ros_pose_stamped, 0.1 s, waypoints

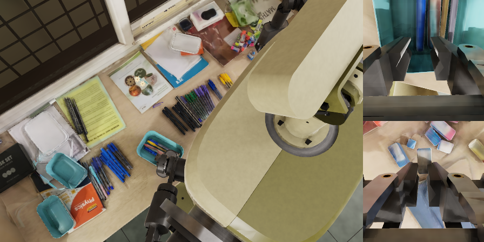R 254 -596 60, 1 -1 -100, -57 -82 0, 9. L 271 38 41, 8 -16 -98, 17 -97 17, 23. Base. Camera 104 186 1287, 19 -24 -95, -79 -61 0
right_pose: {position: {x: 0.2543, y: -0.5958, z: 0.0601}, orientation: {x: 0.954, y: -0.301, z: 0.006, w: 0.001}}
right_gripper: {position: 0.0095}
left_pose: {position: {x: 0.2706, y: 0.0378, z: 0.0411}, orientation: {x: 0.992, y: 0.086, z: 0.031, w: 0.086}}
left_gripper: {position: 0.0232}
base: {forward: 0.0000, left: 0.0000, turn_left: 0.000}

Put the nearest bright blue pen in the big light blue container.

right_pose: {position: {x: 0.2547, y: -0.5961, z: 0.0602}, orientation: {x: 0.955, y: -0.296, z: 0.002, w: -0.002}}
right_gripper: {position: 0.0034}
left_pose: {position: {x: 0.2771, y: 0.0371, z: 0.0506}, orientation: {x: 0.992, y: 0.080, z: 0.033, w: 0.087}}
left_gripper: {position: 0.0242}
base: {forward: 0.0000, left: 0.0000, turn_left: -0.001}
